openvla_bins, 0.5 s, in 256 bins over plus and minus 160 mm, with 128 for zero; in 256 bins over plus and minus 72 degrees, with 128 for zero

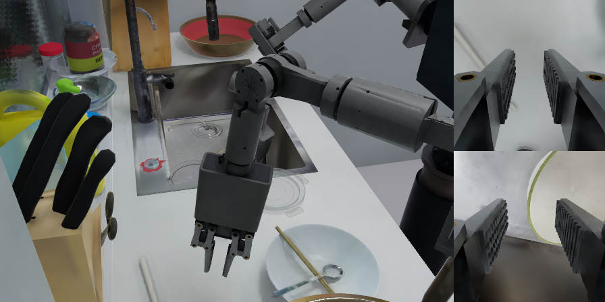R 61 32 1275, -8 50 86, -61 -71 36, 36. L -15 181 703, -14 80 58, 98 21 -5, 21. Camera 676, 0 -81 -59

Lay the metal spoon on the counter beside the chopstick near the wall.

128 128 128 128 128 128 120 197 125 131 122 173 151 105
